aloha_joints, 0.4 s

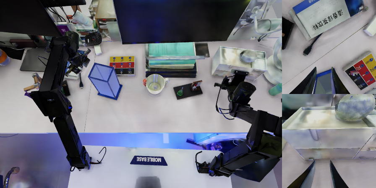R joints -17 101 40 39 -8 -2, 444 -410 66, 90 -12 -42, -14 -99 0, 27. L joints 8 125 119 -73 -6 -50, 455 363 113, 14 9 -99, 82 -56 7, 28. Camera 7 5 866, 38 5 -92, 5 -100 -4
[0.145, 2.185, 2.079, -1.272, -0.105, -0.865, 0.32, -0.295, 1.768, 0.694, 0.679, -0.147, -0.041, 0.31]

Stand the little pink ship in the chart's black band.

[0.057, 2.323, 2.185, -1.197, -0.092, -0.510, 0.33, -0.295, 1.768, 0.694, 0.679, -0.147, -0.041, 0.32]
